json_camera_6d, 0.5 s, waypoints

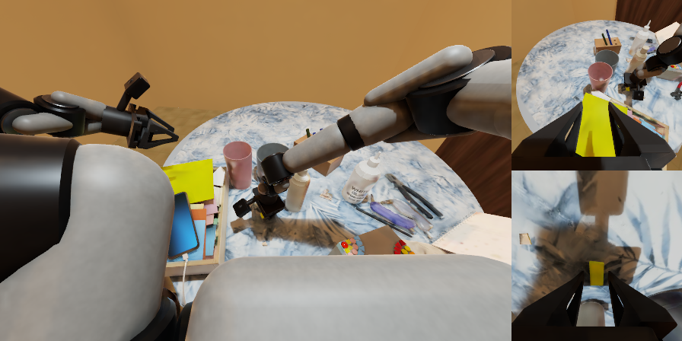R 40 144 593, 3 69 72, -42 -64 64, 38. L -219 -96 445, 70 8 71, 53 60 -59, 42. Base. Camera 540, -2 -69 -72
{"right": {"position": [0.040, 0.144, 0.593], "rotation": [-0.905, 0.323, -0.277, -0.425, -0.644, 0.636], "gripper": 0.038}, "left": {"position": [-0.219, -0.096, 0.445], "rotation": [0.474, -0.793, -0.383, 0.533, 0.605, -0.591], "gripper": 0.042}, "base": [0.000, 0.000, 0.000]}

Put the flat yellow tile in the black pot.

{"right": {"position": [0.040, 0.144, 0.593], "rotation": [-0.907, 0.322, -0.271, -0.420, -0.647, 0.637], "gripper": 0.020}, "left": {"position": [-0.219, -0.096, 0.444], "rotation": [0.480, -0.786, -0.389, 0.528, 0.614, -0.587], "gripper": 0.041}, "base": [0.000, 0.000, 0.001]}
